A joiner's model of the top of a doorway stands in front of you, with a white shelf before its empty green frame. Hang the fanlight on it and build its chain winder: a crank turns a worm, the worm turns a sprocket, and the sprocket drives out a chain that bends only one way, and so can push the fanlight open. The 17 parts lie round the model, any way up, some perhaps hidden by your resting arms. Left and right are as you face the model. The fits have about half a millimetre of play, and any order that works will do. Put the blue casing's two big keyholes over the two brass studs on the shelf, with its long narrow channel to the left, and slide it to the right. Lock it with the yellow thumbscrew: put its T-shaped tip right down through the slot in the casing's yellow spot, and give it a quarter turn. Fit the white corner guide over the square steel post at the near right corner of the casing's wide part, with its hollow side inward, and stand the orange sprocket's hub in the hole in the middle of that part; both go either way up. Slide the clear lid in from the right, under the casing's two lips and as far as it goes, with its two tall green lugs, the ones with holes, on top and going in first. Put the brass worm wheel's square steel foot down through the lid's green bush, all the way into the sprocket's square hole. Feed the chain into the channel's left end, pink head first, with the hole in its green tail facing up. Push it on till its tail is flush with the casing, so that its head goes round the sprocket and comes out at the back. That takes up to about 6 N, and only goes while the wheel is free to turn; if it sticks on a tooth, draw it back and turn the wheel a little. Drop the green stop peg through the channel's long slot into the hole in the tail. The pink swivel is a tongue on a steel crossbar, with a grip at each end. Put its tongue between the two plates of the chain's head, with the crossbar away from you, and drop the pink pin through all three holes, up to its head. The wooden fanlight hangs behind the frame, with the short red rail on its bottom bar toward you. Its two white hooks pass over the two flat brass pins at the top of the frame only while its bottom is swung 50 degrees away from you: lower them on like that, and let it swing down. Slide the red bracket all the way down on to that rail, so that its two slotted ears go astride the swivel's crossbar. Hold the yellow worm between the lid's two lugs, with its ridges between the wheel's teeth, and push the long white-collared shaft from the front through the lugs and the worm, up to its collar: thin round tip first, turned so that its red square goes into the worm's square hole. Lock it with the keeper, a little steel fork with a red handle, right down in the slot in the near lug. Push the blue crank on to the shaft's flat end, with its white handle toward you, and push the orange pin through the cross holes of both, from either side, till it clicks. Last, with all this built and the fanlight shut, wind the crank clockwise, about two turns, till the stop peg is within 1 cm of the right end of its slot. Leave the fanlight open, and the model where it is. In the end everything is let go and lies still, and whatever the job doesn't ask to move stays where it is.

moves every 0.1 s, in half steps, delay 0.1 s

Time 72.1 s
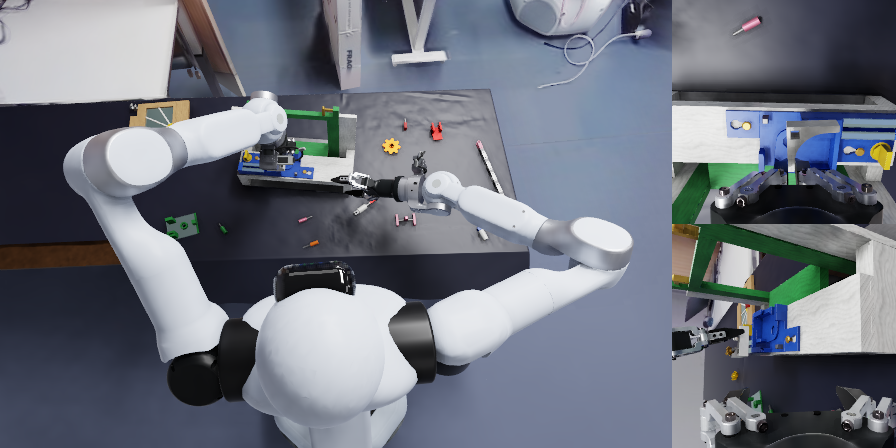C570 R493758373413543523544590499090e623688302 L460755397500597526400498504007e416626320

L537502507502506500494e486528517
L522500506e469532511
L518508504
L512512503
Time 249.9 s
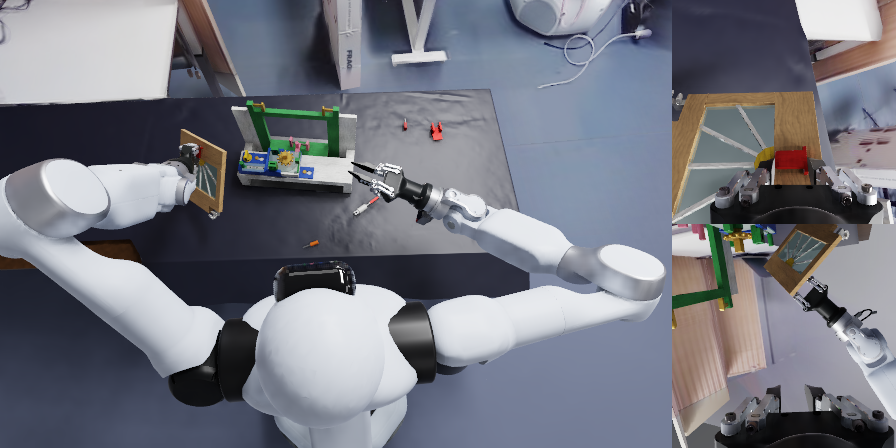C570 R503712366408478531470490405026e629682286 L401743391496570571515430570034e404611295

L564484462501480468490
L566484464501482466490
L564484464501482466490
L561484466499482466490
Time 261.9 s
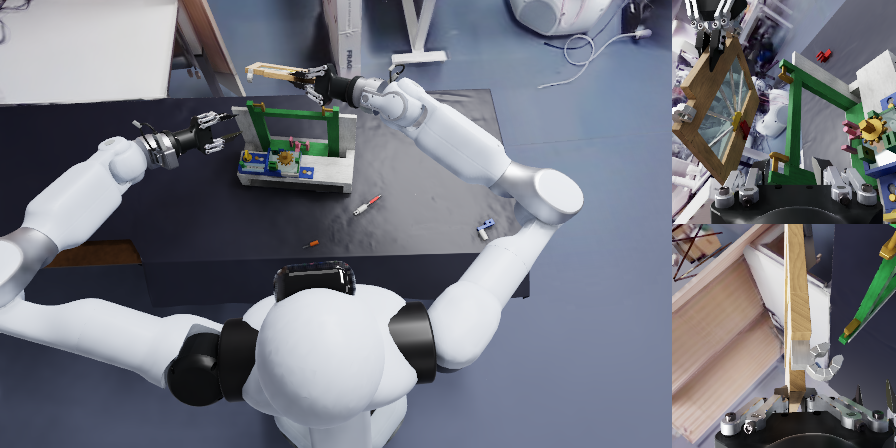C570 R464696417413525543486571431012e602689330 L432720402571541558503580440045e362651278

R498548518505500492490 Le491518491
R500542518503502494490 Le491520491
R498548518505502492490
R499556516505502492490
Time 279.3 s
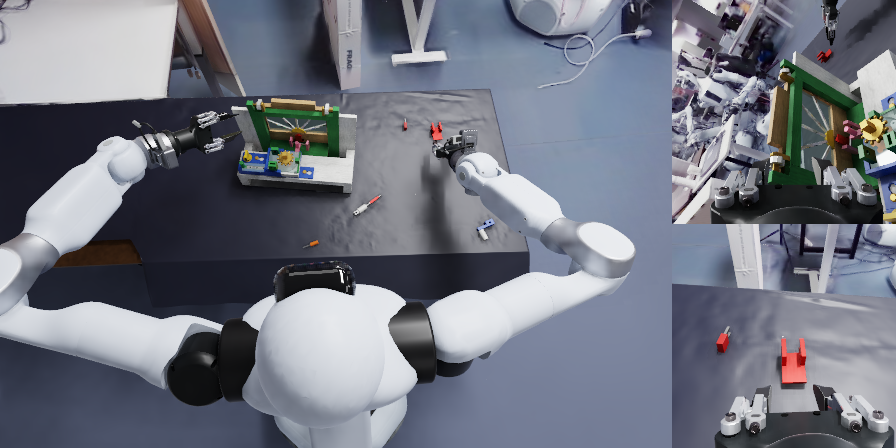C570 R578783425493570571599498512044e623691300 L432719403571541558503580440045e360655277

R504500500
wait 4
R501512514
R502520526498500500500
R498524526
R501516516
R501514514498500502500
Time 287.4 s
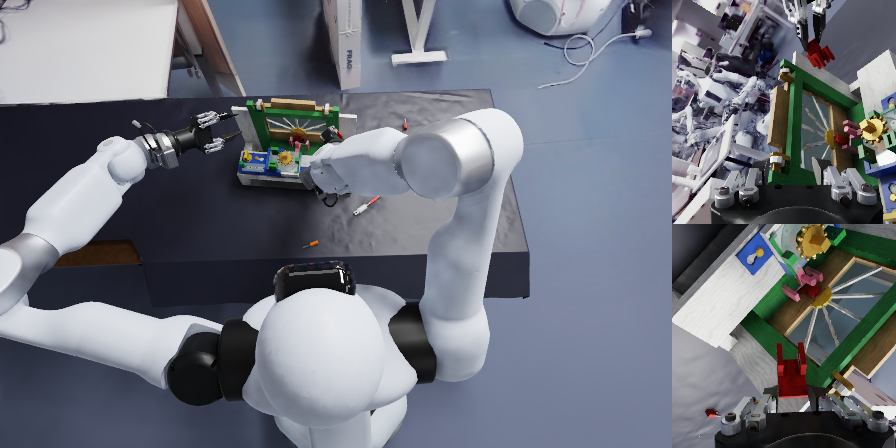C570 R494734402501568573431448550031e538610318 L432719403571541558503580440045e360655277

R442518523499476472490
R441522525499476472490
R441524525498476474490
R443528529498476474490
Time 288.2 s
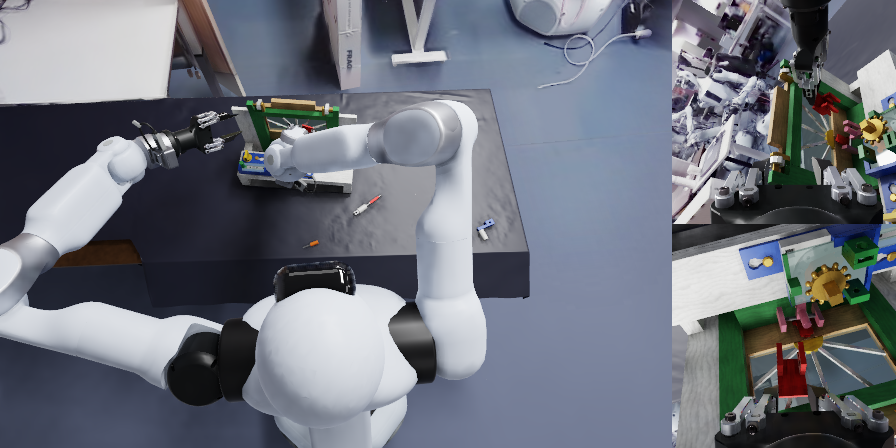C570 R473744414505569572403486519031e536634338 L432719403571541558503580440045e360655277

R478520520497490490490
R474520522497486484490
R476520524499488484490e497562528
R481518514497492492490e504554522
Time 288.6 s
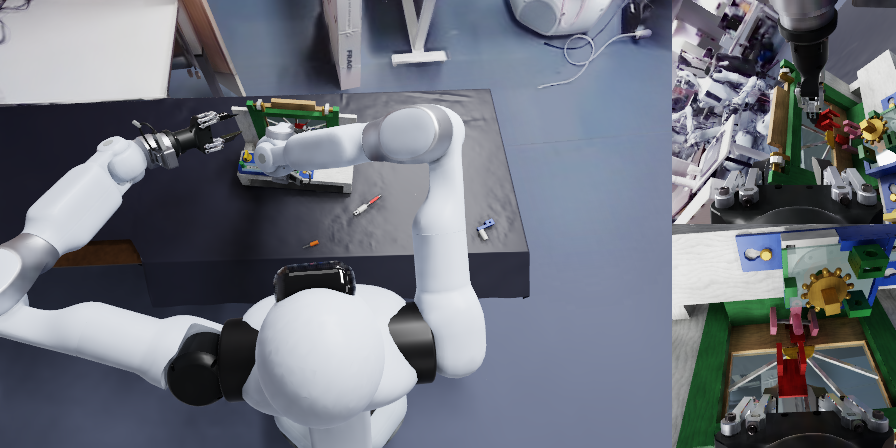C570 R469746417505569572401495512031e535643343 L432719403571541558503580440045e360655277

R489518507
R495516506500498498490
R498520504e509540515
R498518502e514546517
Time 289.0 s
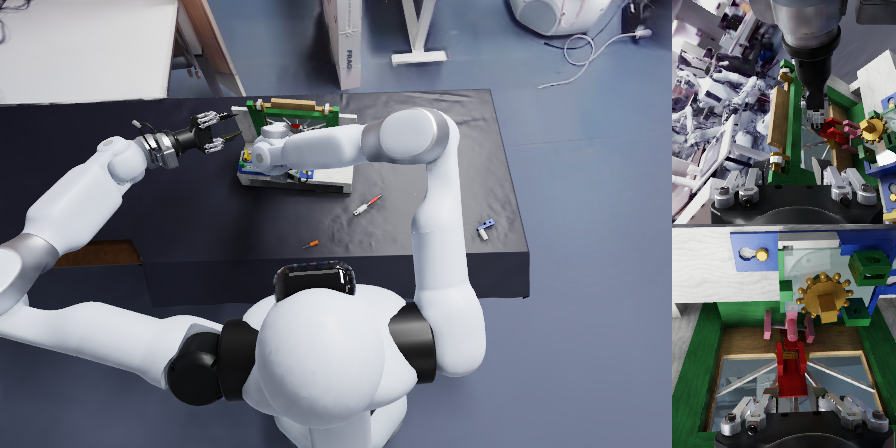C570 R466750419505569572400499508031e536651346 L432719403571541558503580440045e360655277

R498522500
R496516502498500498490
R498514504
R498508502e507526507
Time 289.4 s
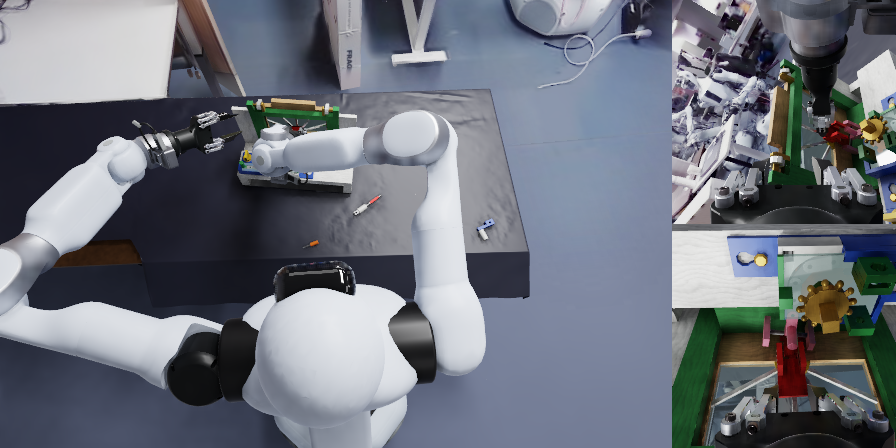C570 R466753419506570571400499509031e537656348 L432719403571541558503580440045e360655277

R500506500e511522507
R498504498
hold
hold
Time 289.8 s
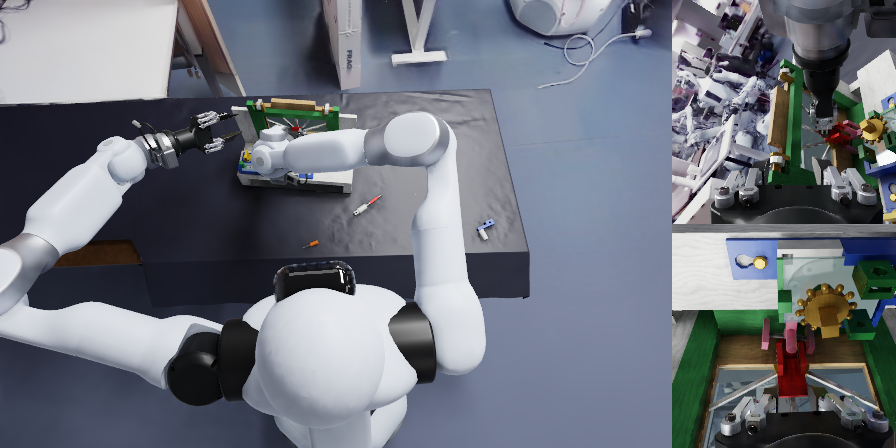C570 R466754419506570571400500509031e538659349 L432719403571541558503580440045e360655277

hold
R500500500500498504490
R498500500499496508490
R502504500
R498506498e516524505
R498508498e511528507
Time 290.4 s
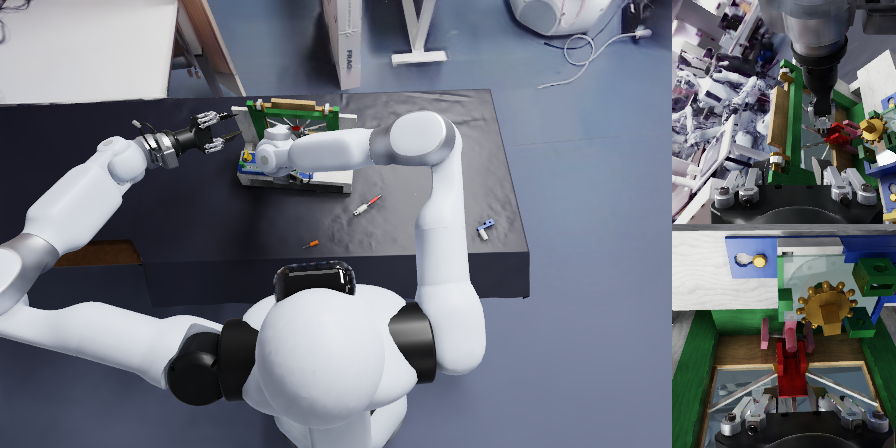C570 R466754420503570571400497507031e541660349 L432719403571541558503580440045e360655277

R498510496
R498512496
R498514496
R498520496
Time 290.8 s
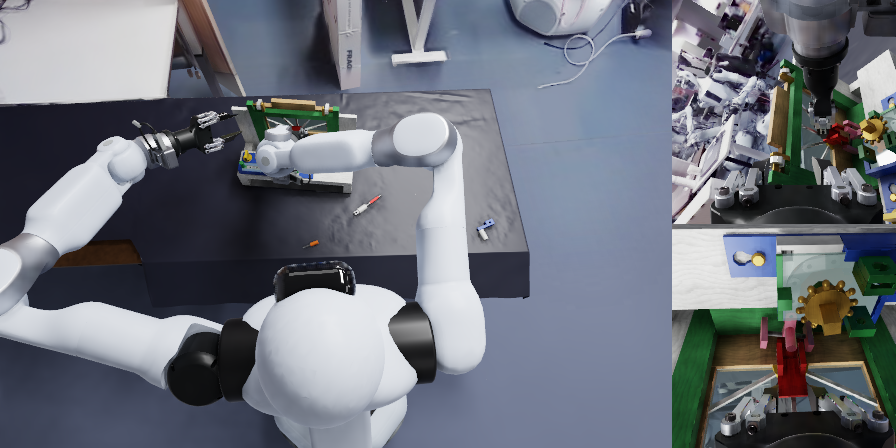C570 R466754420503570572400496508031e542663350 L432719403571541558503580440045e360655277

R499524494e506530505
R499530490e505534507
R500500500500500500490
R500500500
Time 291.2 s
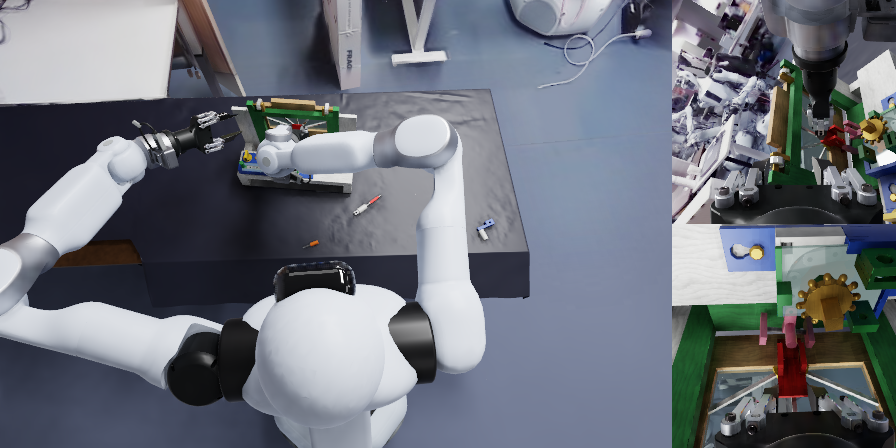C570 R466755421503569572400496508030e543665350 L432719403571541558503580440045e360655277

R499492506
hold
hold
hold
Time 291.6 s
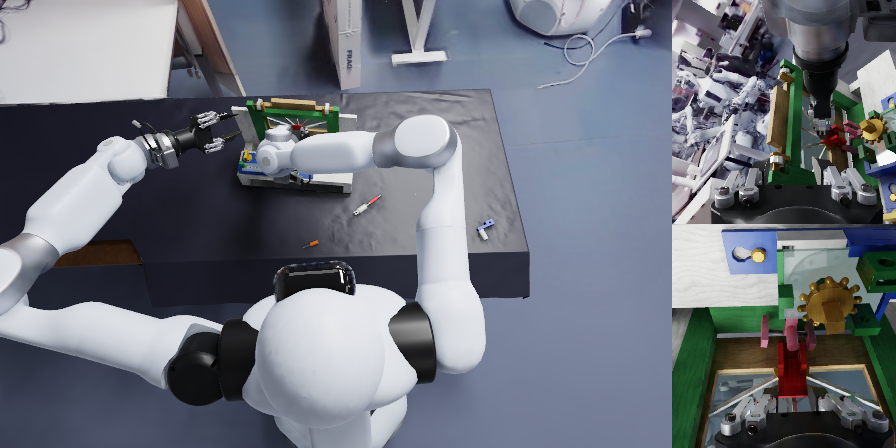C570 R467755421504569572400497508030e543665350 L432719403571541558503580440045e360655277

R496500500504500500490
R496500500508498501490
R496504496
R498508496
R500506500
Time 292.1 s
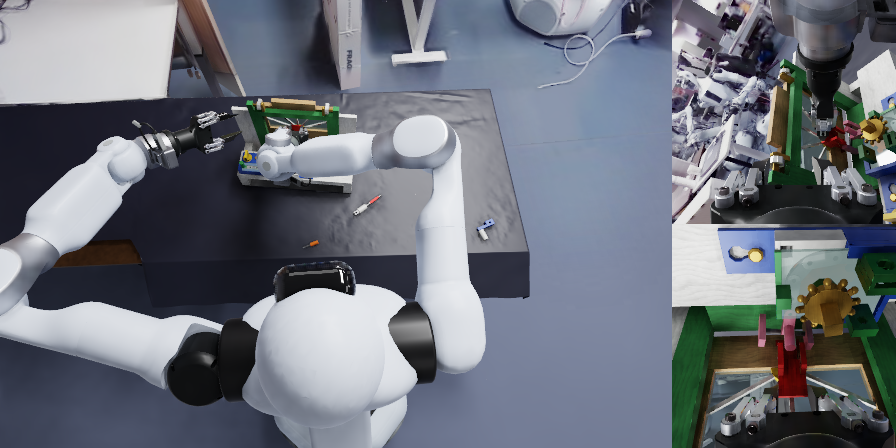C570 R466754421503566575400496507030e542666350 L432719403571541558503580440045e360655277

R500506500e506518503
R500508498e506520503
R500510498
R499510492494500501490
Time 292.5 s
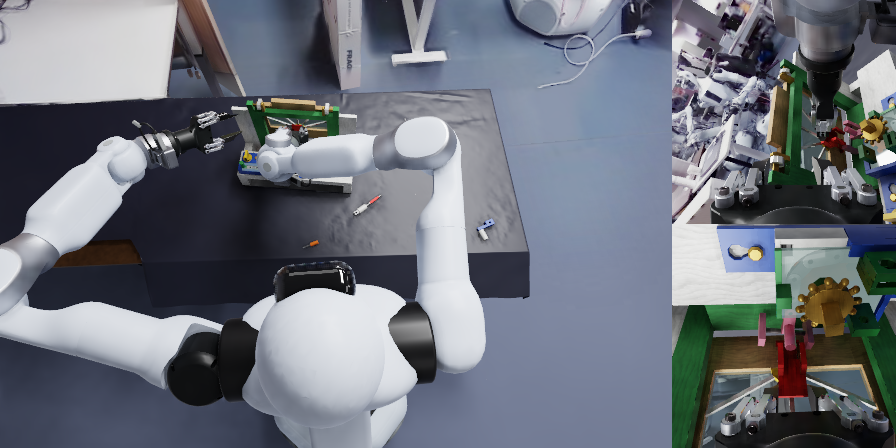C570 R466754422503566575400496507030e543667351 L432719403571541558503580440045e360655277

R499512488490500501490
R499506488490500501490
R499500492490502503490
R498498496
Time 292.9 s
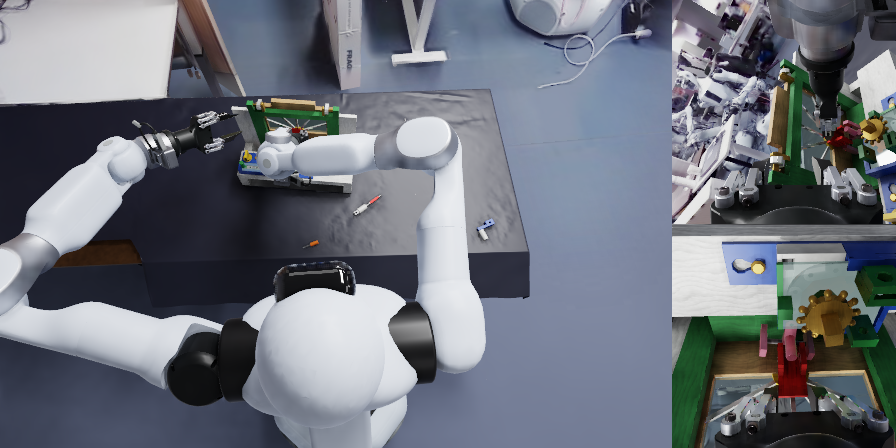C570 R466757419503571570400496507030e544668351 L432719403571541558503580440045e360655277

hold
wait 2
R498500500
R500502500502498500490
R500504500
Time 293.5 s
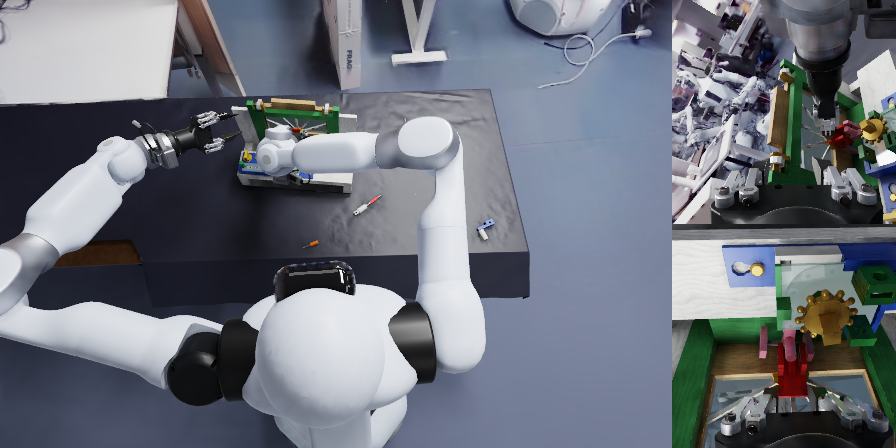C570 R466756419502572570400496508030e544668351 L432719403571541558503580440045e360655277

R500506498
R498508498
R498510498
R498510498
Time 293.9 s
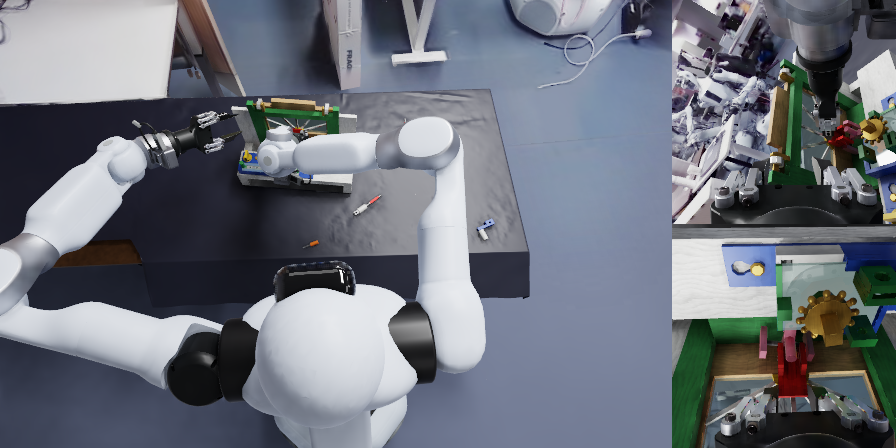C570 R466757419502572570400496507030e544668351 L432719403571541558503580440045e360655277

R498510498
R498512498
R498512498
R498512498
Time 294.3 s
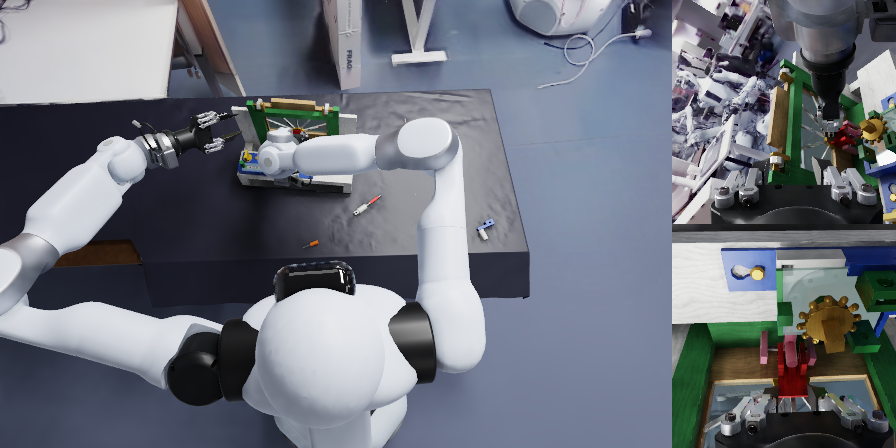C570 R466759419502572570400496508030e544669351 L432719403571541558503580440045e360655277

R498514498
R498514498e500520502
R498514498e502522502
R498512498
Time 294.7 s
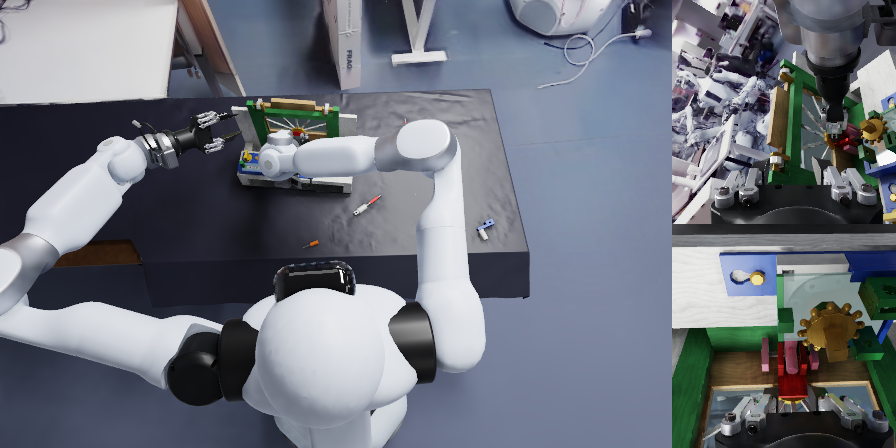C570 R466761419502571570400496507030e544671351 L432719403571541558503580440045e360655277

R498510500
R498508500
R498510498
R498508496
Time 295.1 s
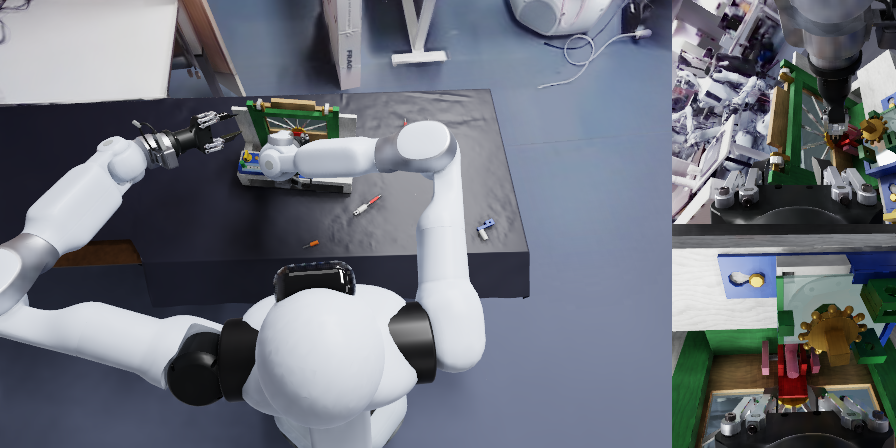C570 R466761420502571570400496508030e544673351 L432719403571541558503580440045e360655277

R498508496
R498508496
R496508496
R498508496
R499506494
R499506494
R498506496
R498506496
R498504496498500498490
R498502496498500496490
R498502496498500496490
hold
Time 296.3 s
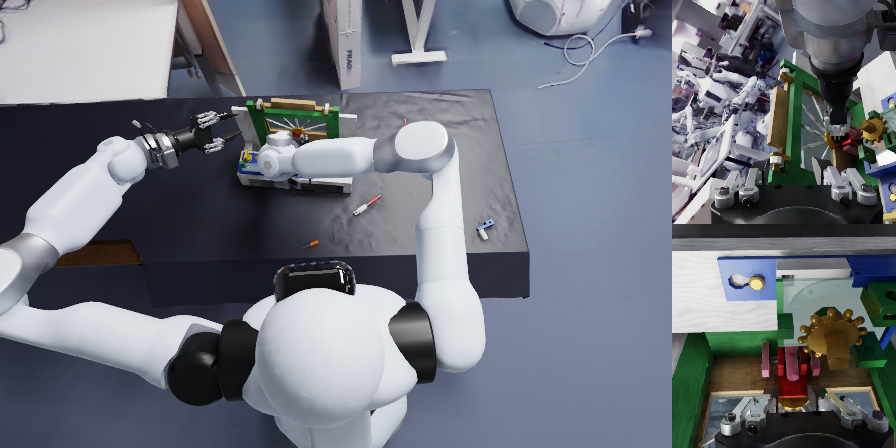C570 R466762419503572570400497508030e543673351 L432719403571541558503580440045e360655277

R500502498
hold
R498504498
R498504498
R500504498
R500504496
R500504496
R498504496
R498504496
R500502496
R500504496
R498504496498500500514 L472514493501498512500
R500502498498500500509 L447528487500496524500
R500502498500500498507 L449522489500496520500
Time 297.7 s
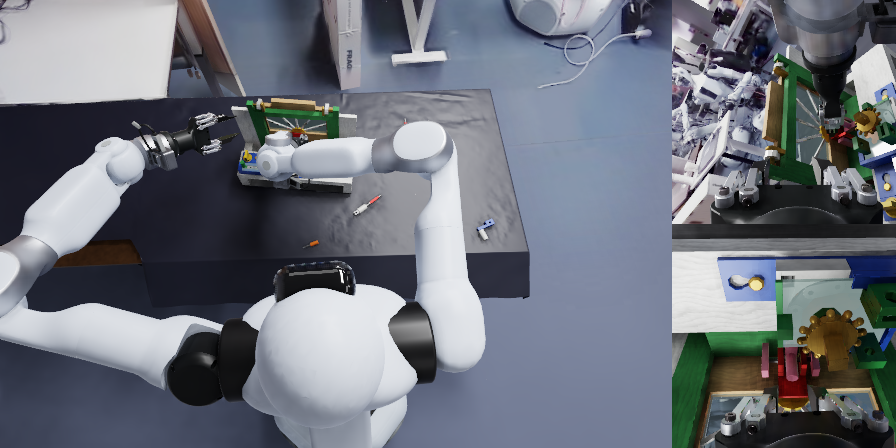C570 R466763419504572569400498508034e543673351 L428722402567545558498580440045e359656275

R502496504 L451522487500496520500
R502498502 L441530487500496524500
R504498504 L443528485500496522500
R503482488500502500500 L441528487500496522500
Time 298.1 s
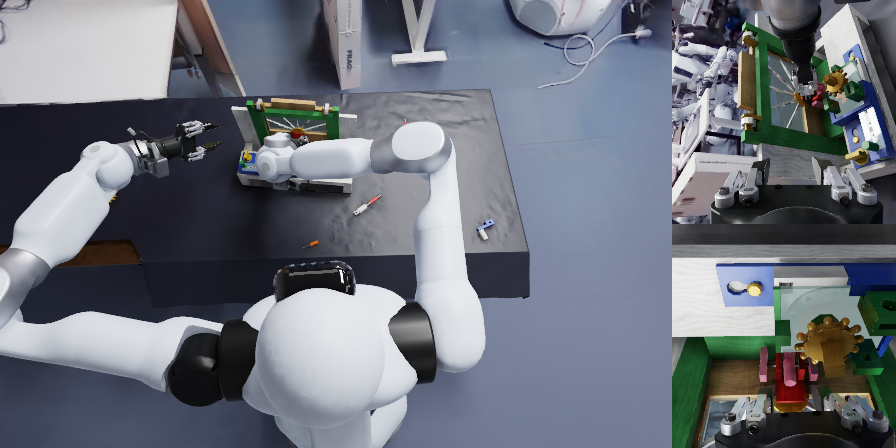C570 R465763418504572569400498507038e542673351 L417727399557556560487579440045e358657269

R503466472 L439530484498498522500
R496458461 L439530486498496520500
R512470459493506507500 L435530488498496520500
R528480458487514513500 L435532486498498520500
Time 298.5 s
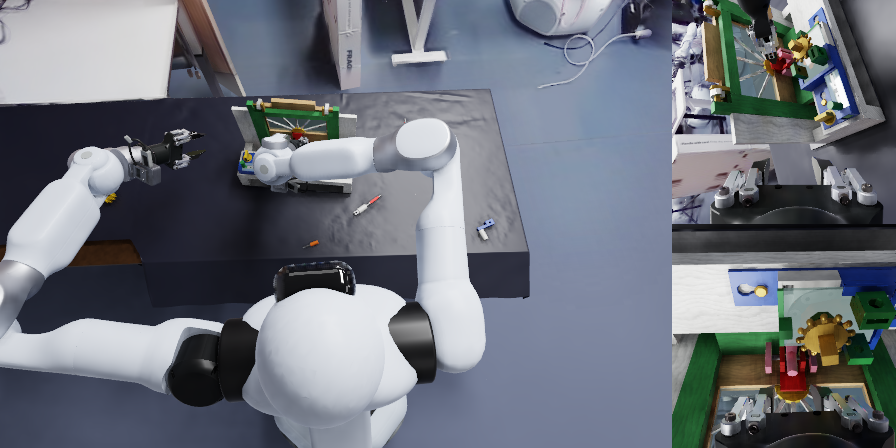C570 R466757413505573569400497510038e544669351 L405734396547565560476575438045e356659264

R536482463485518513500 L435530488498498520500
R536486459487516511500e535470493 L435532486496496520500
R542490458487516511500e537462491 L435532486496496520500
R546492458487516511500 L435530486498498520500
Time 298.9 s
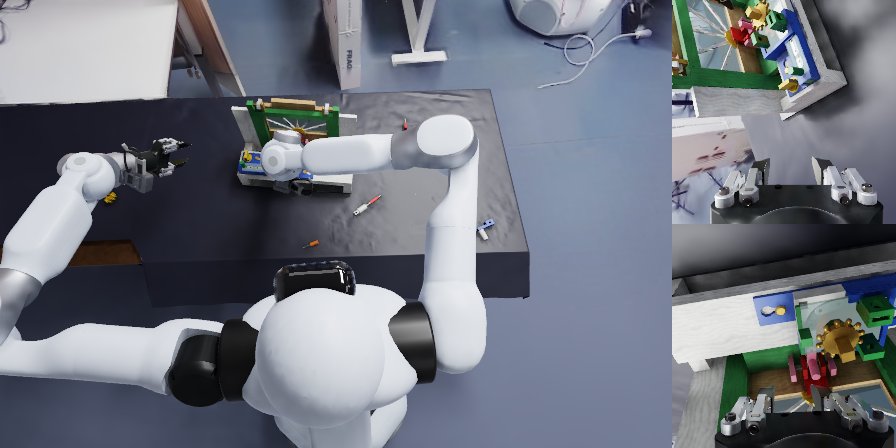C570 R475754404506581559404490524038e554665350 L390741393534573559465568436045e355661261

R548498456487518511500 L435530486496498520506
R549502450485518509500e543478488 L435532486496498520506
R547504448485518509500e539470486 L435530486496498520500
R550508454489518507500 L435532484496498518500
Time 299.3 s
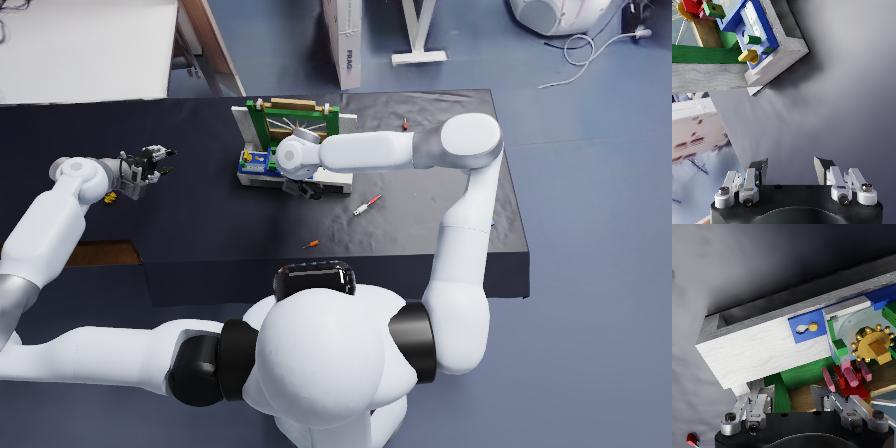C570 R484754395508586550408486537038e562662348 L379747390524578558456562435050e355662259

R553516453487518507500 L435530486496498518500
R553522447485518507500 L435532486494498518500
R531512467491512505500e521472488 L461520492497498512500
R529518469491510505500e513468487 L461522490495500512500
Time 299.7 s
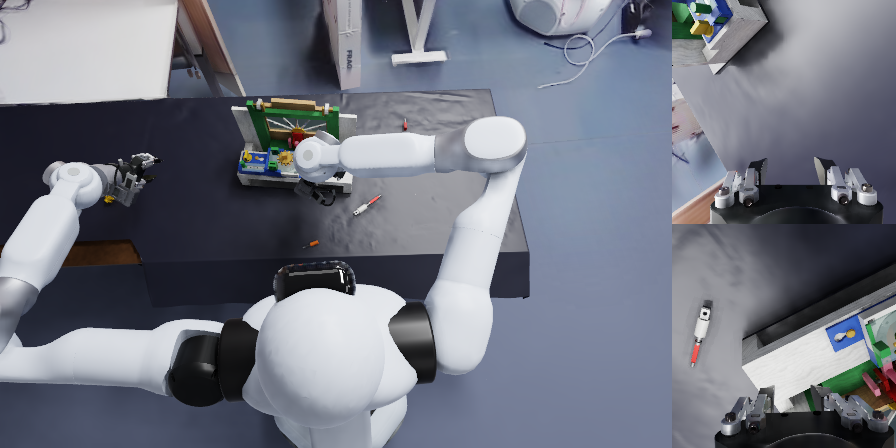C570 R495758385509591540415486551038e572661345 L366753387513582556450554432051e355663259

R541522466492516503500 L447528485494500518500
R553534453486520503500 L435534484494498520500e500504504
R531524467490512503500 L461522488495498512500
R529530473492512503500e517496492 L459522490495500512500
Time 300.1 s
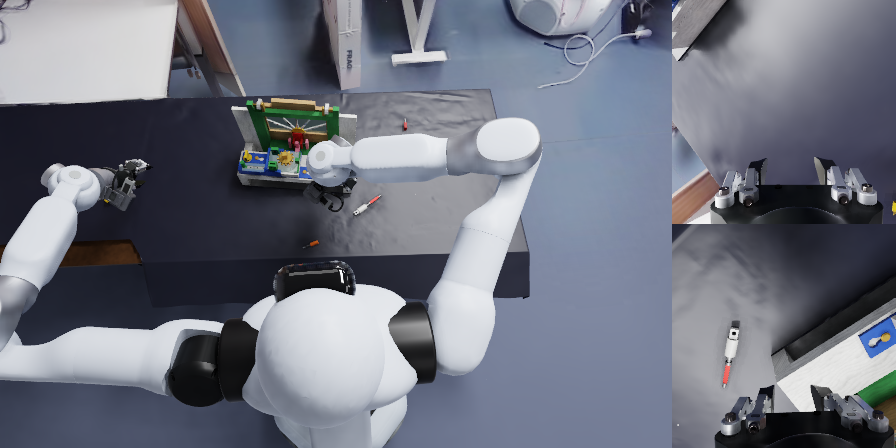C570 R502762379510594534421487560038e576659343 L357758385504585553445546431051e355663260

R533542465489516505500e519500492 L447524491495500516500
R546550460488518503500 L437532484492498519500
R531532473492512501500 L457524488495500514500
R524538474492512501500 L459522488495500514500
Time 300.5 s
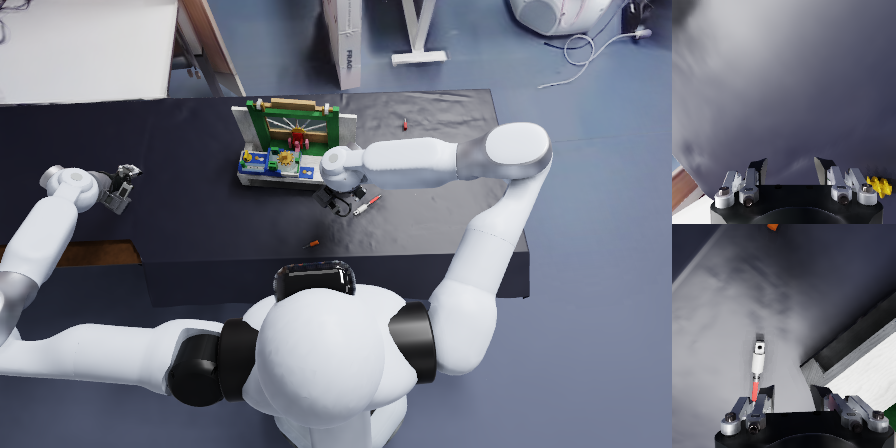C570 R509769373511596526429489569038e581661341 L348763383495586550441538429051e355662262

R525552472490516503500 L445528487492500517500
R533566465486518503500e508516499 L437534484490500519500
R522542480492512501500e494488501 L457522488495500514500
R512512497 L455522488493500515500
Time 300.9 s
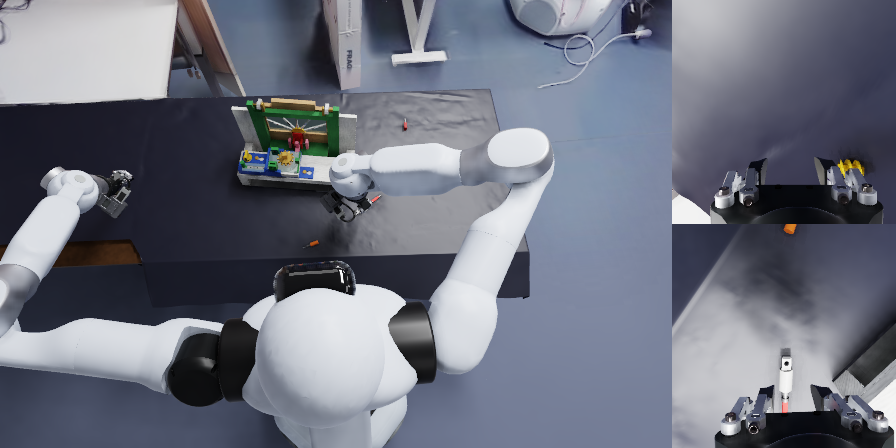C570 R514780367511598517438493578038e583664341 L337768381485588546436527428051e356660266

L447528487490500519500
L445530485490500519500
L461522488493500513500
L467516491495500512500
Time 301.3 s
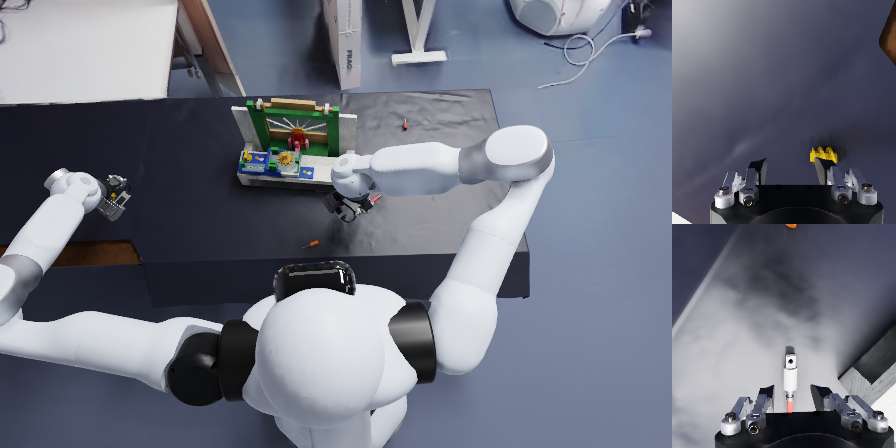C570 R514780367511598518438493578038e582662341 L329773379475588541434516427051e357659271

L470514493495500512500
Re488482501 L473516491493500509500
Re486478501 L476512494495500510500
L480508494495500508500
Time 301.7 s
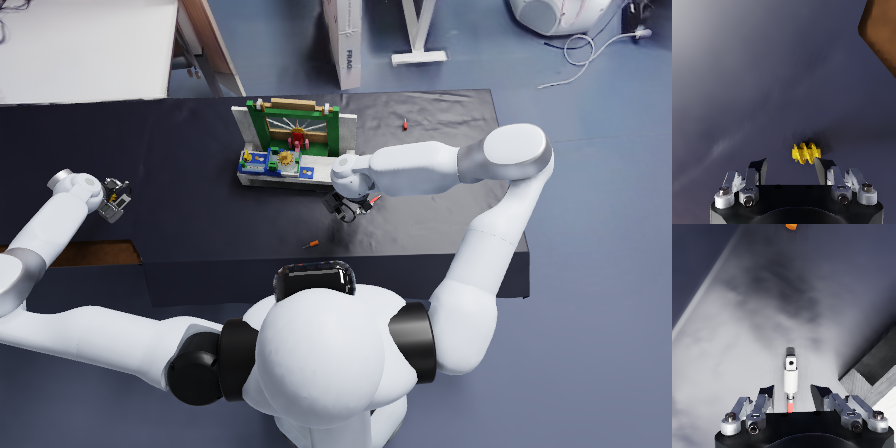C570 R514780367511598518438493578038e581661341 L323776377468587538433508426051e358658275

L484508495495500506500
L484506497497500506500
L484508495497500506500
Re484474501 L484508495495500506500
